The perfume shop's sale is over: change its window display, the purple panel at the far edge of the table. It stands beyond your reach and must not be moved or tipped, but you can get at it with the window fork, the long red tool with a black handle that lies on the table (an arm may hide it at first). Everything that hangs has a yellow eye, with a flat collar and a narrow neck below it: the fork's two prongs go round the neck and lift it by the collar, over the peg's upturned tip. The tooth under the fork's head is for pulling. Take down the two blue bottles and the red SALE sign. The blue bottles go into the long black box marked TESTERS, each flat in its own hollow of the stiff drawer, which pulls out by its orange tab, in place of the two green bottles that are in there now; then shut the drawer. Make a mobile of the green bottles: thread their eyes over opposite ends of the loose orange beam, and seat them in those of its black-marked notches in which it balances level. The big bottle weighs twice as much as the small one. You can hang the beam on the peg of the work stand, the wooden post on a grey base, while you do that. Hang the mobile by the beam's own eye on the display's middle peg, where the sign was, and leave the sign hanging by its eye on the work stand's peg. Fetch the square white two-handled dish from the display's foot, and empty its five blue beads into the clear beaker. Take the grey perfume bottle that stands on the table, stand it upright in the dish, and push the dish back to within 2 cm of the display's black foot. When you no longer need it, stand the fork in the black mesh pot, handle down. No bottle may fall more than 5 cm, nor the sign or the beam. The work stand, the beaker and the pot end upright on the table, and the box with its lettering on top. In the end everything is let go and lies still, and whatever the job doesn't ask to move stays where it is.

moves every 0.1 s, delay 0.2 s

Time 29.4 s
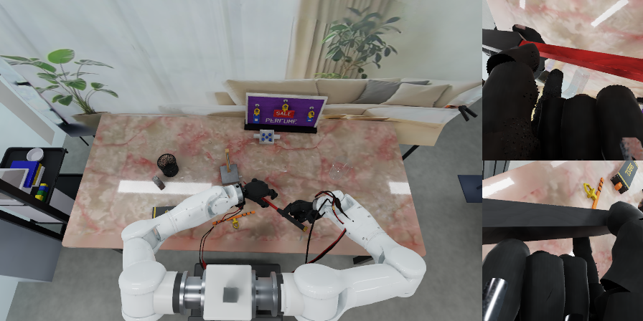C564 R545802339400498502502400494025e614724273 L529796350556572459560498580024e411757301

R504496516500508500490 L462497492501486505500
R509494534500516500490 L453512483500481507500
R513492548499523500490 L449516479499478507500
R513488555499526500490 L448522476499478507500
R511486557499527500490 L450524476499479507500
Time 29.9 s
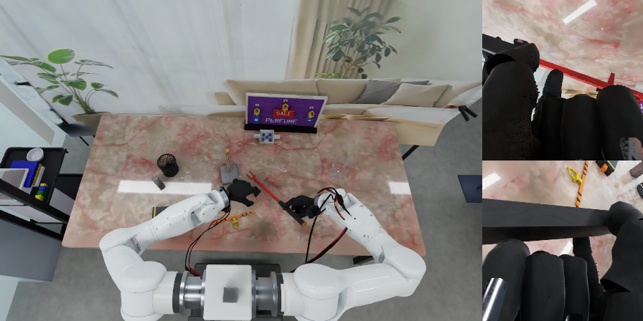C564 R547800348402498520501400495025e613724273 L510793350559577476537501593024e396754292

R506481557500527500490 L452529477499479507496
R503477557500527501490 L454532478499480507500
R498474556500526501490 L456535478498481506500
R496472556500526500490 L458535480498482506500
R496478548500517500490 L465530483498485505500
